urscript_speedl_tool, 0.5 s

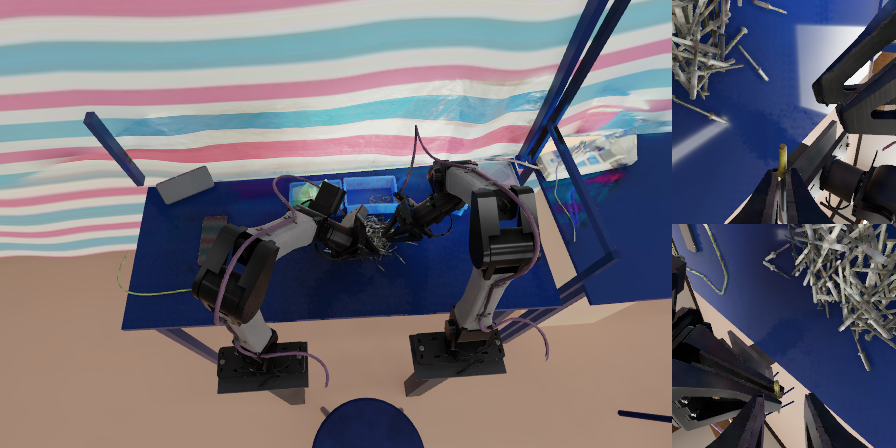R 110 866 436, -76 60 -23, 63 78 -4, 20. L 70 878 399, 78 62 -10, 62 -78 -5, 4. Camera 973, -2 88 48, 100 2 0

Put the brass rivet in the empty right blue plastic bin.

speedl(in_tool([-0.001, -0.001, 0.036, 0.01, 0.01, 0.00]), a=5) # right
rq_move(198) # right
speedl(in_tool([0.000, 0.000, 0.000, 0.00, 0.00, 0.00]), a=5) # left
rq_move(255) # left
